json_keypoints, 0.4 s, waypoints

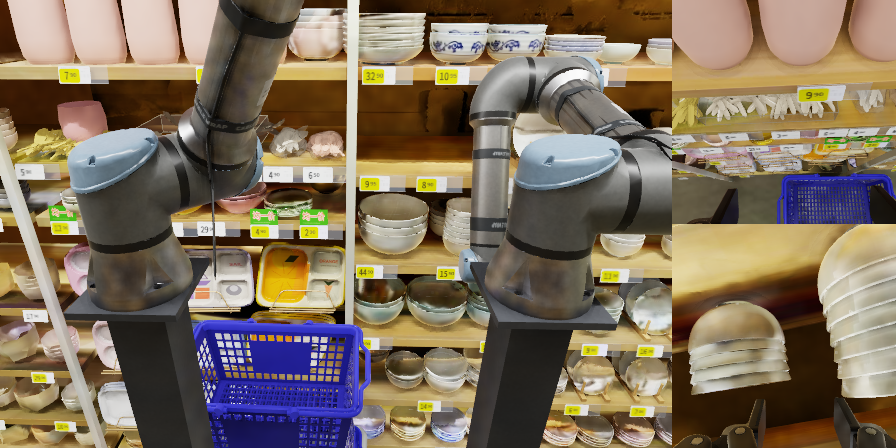R 546 -458 -110, 93 -4 -36, 11 98 18, 50. L 371 363 440, 49 2 -87, -2 -100 -3, 88. Camera -575 -18 399, 90 3 -44, 3 -100 0
{"right": {"points": [434.1, -453.7, -67.1, 542.1, -492.4, -116.6, 549.8, -424.4, -104.1]}, "left": {"points": [312.8, 360.6, 544.5, 370.2, 309.6, 437.8, 371.9, 417.1, 441.5]}}

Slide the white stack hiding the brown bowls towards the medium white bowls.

{"right": {"points": [404.2, -409.6, -37.8, 510.9, -448.0, -90.5, 520.6, -380.9, -73.1]}}
